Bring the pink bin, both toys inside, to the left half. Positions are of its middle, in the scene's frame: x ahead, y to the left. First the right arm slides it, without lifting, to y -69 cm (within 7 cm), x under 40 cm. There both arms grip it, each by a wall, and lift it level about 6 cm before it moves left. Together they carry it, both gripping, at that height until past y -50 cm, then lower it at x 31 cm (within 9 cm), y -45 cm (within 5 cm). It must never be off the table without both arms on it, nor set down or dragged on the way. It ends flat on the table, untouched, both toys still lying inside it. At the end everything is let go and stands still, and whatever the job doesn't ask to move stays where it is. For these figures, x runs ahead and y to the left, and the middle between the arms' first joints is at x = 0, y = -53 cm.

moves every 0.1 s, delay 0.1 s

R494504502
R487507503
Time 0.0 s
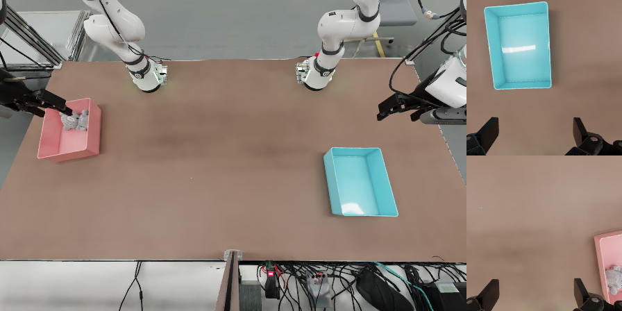C571 R358626328505600507400505498086e359566442 L615624322506600504400506506086e622568437

R475514506500499500500
R465519509499498500500
R452526513498497500500
R442531518498496500500
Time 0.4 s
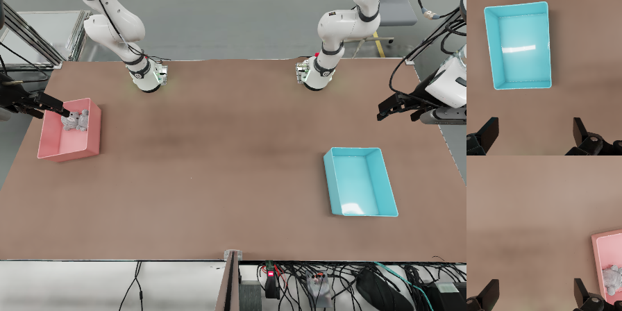C571 R352630328506600508400506498086e358566442 L615624322506600504400506506086e622568437

R435534523498496500500
R431535527497496500500
R431535528497495501500
R431535528497495501500
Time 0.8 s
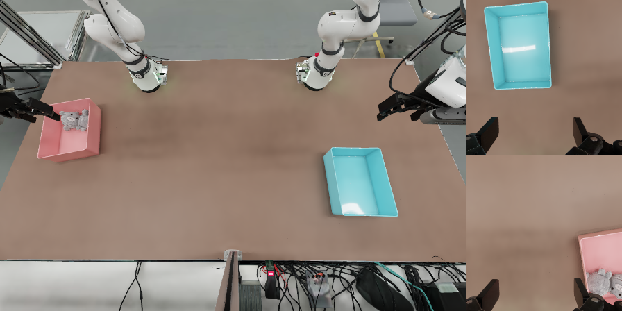C571 R332641332507599507400508496086e355566443 L615624322506600504400506506086e622568437

R433535528497495501500
R433535526498495501500
R433536525498495501500
R432537523498495501500
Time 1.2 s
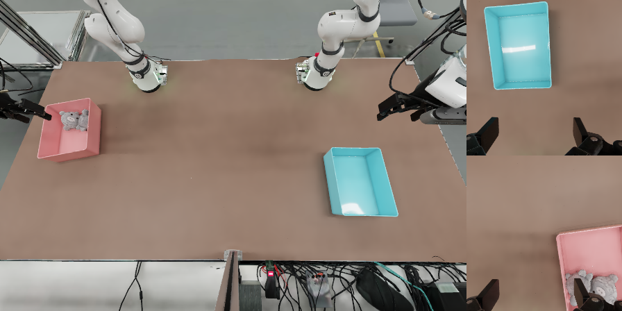C571 R314651338508600506401508493086e353566445 L615624322506600504400506506086e622568437

R430539521499495501500
R430540519499495501500
R430540517499495500500
R431540515499496500500
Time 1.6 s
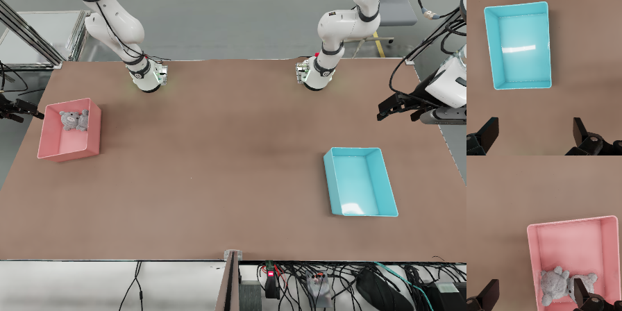C571 R290664346507600504401508488086e349567441 L615624322506600504400506506086e622568437

R433540514498496499500
R432540512498496499500
R432541511498496499500
R431542509499496499500
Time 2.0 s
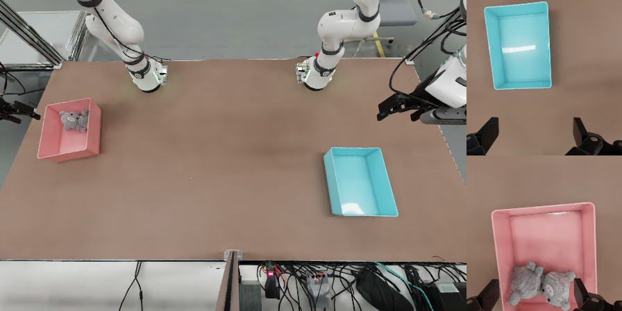C571 R270677352507600503402508484086e344570432 L615624322506600504400506506086e622568437

R434547508499496499500
R436552507499496499500
R445554505499497499500
R454554504
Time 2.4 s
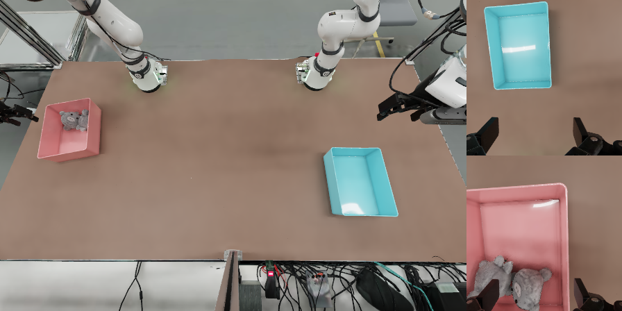C571 R251691358508600503402509481086e336577421 L615624322506600504400506506086e622568437

R468547499
R480540496
R489527493
R494517492
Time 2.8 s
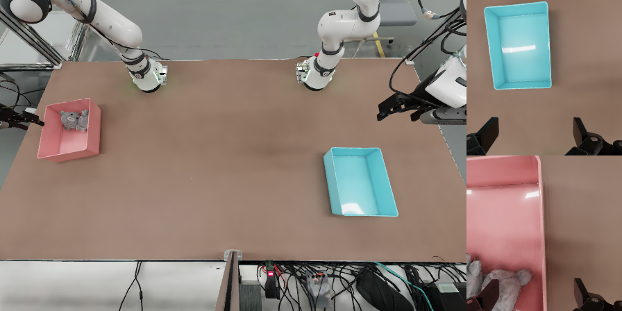C571 R242705360508600504402509480086e329584413 L615624322506600504400506506086e622568437

R496507492497499500500
R497500493497499500500
R497498494497499499500
R497497494497499499500
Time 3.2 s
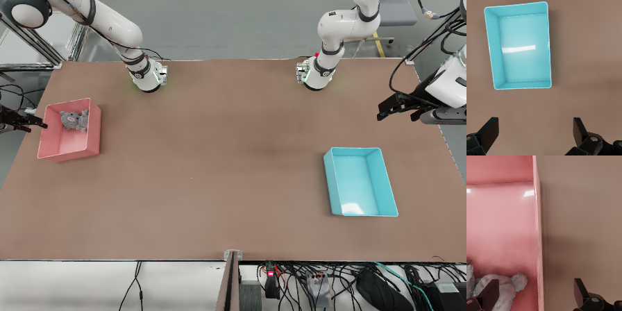C571 R241710360508600505402509480086e327586411 L615624322506600504400506506086e622568437

R497497495497499499500
R498498495497499499500
R498498496
R499499497
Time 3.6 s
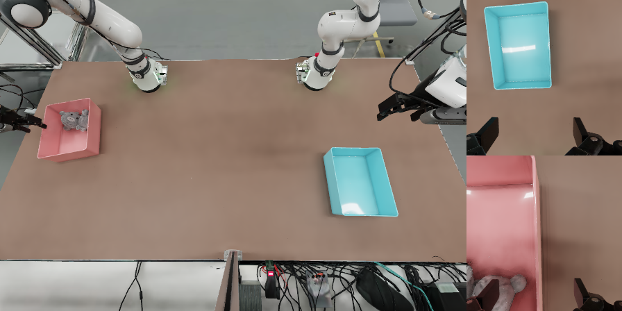C571 R241710359508600503403509479086e327586411 L615624322506600504400506506086e622568437

hold
hold
hold
hold
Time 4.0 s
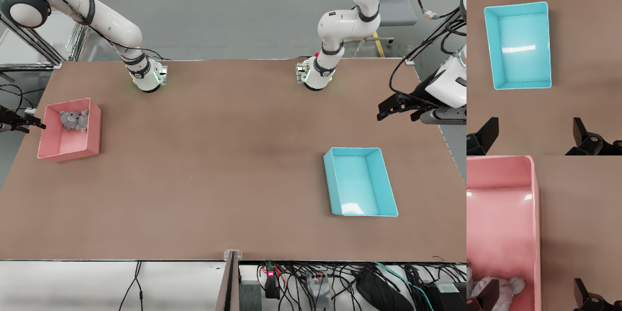C571 R241710358509600502403509479086e326587411 L615624322506600504400506506086e622568437

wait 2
R504515497500500500460
R507531494500500500460
R507540494501500500460
R505543497501500501460
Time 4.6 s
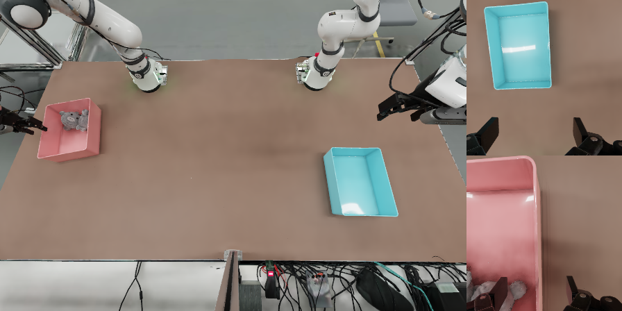C571 R242713356509600501403509479062e326588410 L615624322506600504400506506086e622568437

R502532501501500501460
R500518502500500501460
R499505502500500501471
R498498501499500501487
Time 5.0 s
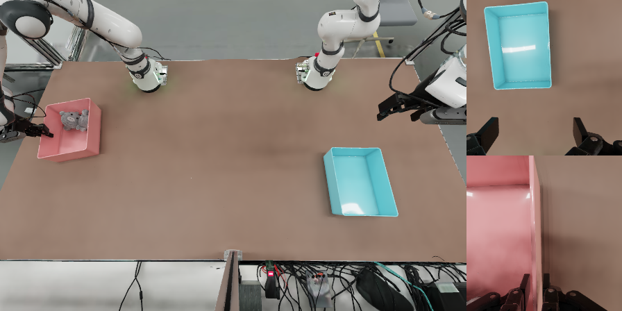C571 R243723356509600503403510479012e324592406 L615624322506600504400506506086e622568437

R503497501
R507496502
R516495502499501501500
R526494503
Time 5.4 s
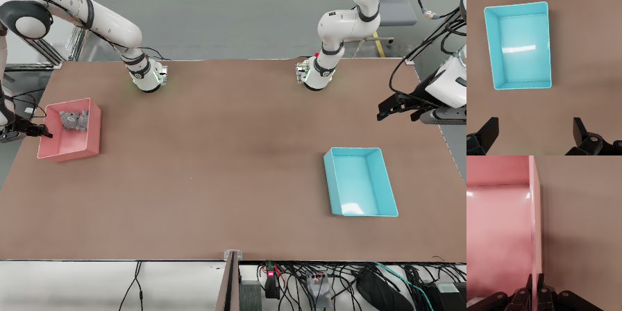C571 R243723356509600503403510479004e325592406 L615624322506600504400506506086e622568437

R540493505499503500496 L495503502
R554493507500504500514 L490505504
R569493509500506499500 L479510507
R579493511500506499500 L471514510499499501500
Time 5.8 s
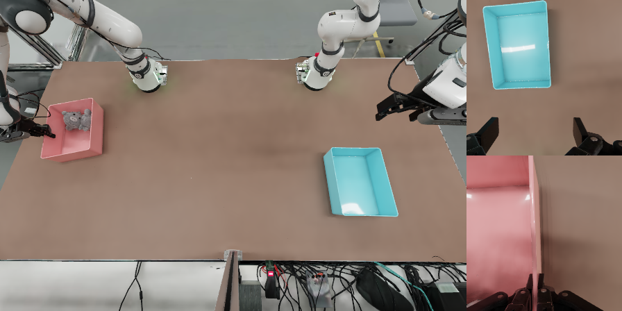C571 R249723355508600501402508480009e328589408 L613625322507600504400506507086e621568437

R585493514501507499490 L460519514499497502500
R588494517501506500486 L453523518498497502500
R589494519501506500486 L446525523498496503500
R589495521502506500500 L443526526498496503500
